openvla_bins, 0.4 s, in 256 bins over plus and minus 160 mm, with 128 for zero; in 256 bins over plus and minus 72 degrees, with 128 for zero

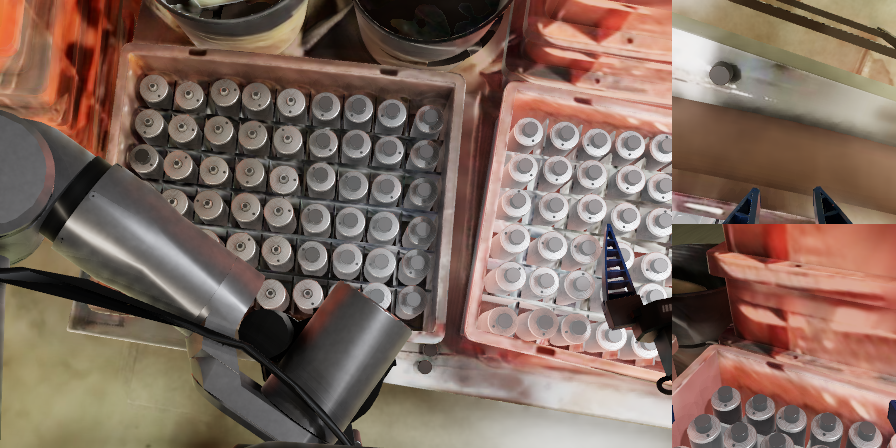R 316 3 803, -18 -88 43, 98 -20 2, 101. L -10 134 871, 1 12 99, -98 19 -2, 24. Camera 1020, 0 -18 -98

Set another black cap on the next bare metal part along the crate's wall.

128 128 128 128 128 128 255 130 134 128 128 129 131 58
